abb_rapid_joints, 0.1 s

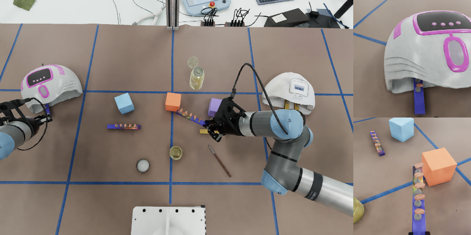R joints 30 -74 98 -34 103 15, 421 -146 88, 26 54 -80, 90 -43 0, 17. L joints -29 -81 -109 -122 -72 -91, 450 516 63, 56 22 -80, 37 -93 0, 35. Camera 187 -15 796, 35 -2 -94, 0 -100 2
T_ROB_R: MoveAbsJ [29.8,-74.2,97.6,-34.5,102.9,15.2], vmax, fine, tool0;
T_ROB_R: g_MoveTo 17.3;
T_ROB_L: MoveAbsJ [-28.9,-80.6,-109.2,-121.6,-72.4,-91.4], vmax, fine, tool0;
T_ROB_L: g_MoveTo 34.5;

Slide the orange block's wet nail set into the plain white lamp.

T_ROB_R: MoveAbsJ [21.7,-87.2,111.0,-43.1,79.5,40.4], vmax, fine, tool0;
T_ROB_R: g_MoveTo 0.0;
T_ROB_L: g_MoveTo 34.3;
